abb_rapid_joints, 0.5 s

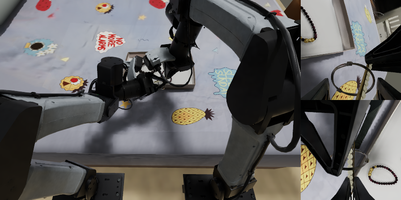R joints 18 113 103 -82 -15 -100, 334 -46 145, -12 23 -97, 89 46 0, 6. L joints -18 86 29 29 41 -46, 312 -14 121, 44 -83 -35, -22 -48 85, 52. Camera -3 10 564, 50 1 -87, 1 -100 0
T_ROB_R: MoveAbsJ [18.0,113.3,103.1,-82.4,-14.7,-99.7], vmax, fine, tool0;
T_ROB_R: g_MoveTo 6.4;
T_ROB_L: MoveAbsJ [-18.1,85.5,28.9,28.9,40.5,-46.3], vmax, fine, tool0;
T_ROB_L: g_MoveTo 52.3;

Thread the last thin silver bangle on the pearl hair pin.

T_ROB_R: MoveAbsJ [18.0,113.2,103.2,-82.1,-15.0,-99.4], vmax, fine, tool0;
T_ROB_R: g_MoveTo 1.3;
T_ROB_L: MoveAbsJ [-17.7,86.2,29.5,30.0,40.5,-46.8], vmax, fine, tool0;
T_ROB_L: g_MoveTo 64.3;
